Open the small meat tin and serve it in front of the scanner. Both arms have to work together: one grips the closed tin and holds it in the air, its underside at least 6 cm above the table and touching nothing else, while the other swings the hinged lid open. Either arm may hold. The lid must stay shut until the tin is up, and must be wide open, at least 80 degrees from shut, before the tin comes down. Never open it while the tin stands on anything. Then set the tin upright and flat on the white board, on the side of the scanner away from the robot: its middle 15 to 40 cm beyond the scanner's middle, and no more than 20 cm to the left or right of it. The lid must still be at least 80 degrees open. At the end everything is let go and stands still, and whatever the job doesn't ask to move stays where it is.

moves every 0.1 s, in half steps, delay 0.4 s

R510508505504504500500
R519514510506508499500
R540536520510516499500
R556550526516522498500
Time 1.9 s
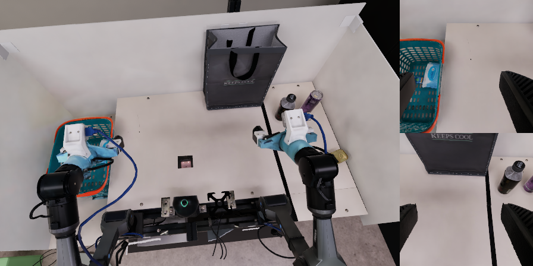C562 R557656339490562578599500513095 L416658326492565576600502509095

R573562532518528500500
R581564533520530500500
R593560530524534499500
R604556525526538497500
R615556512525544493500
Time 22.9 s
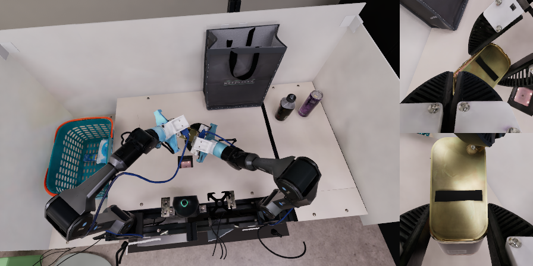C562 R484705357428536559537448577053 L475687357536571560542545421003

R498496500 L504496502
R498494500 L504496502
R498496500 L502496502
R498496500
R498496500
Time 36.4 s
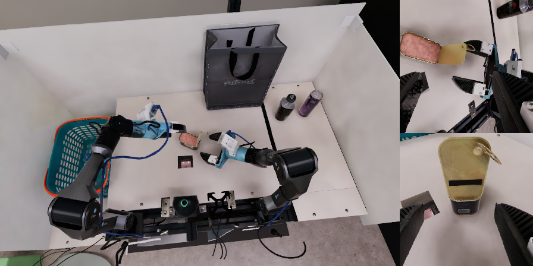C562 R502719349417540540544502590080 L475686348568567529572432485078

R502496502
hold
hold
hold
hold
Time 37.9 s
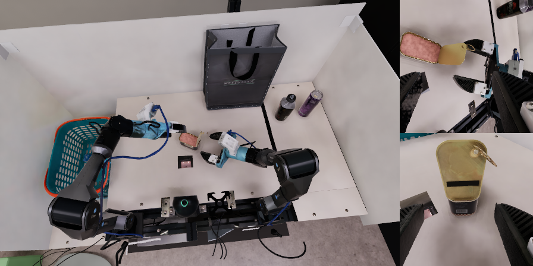C562 R503719350418539541545501589080 L475686348568567529572432485078

done
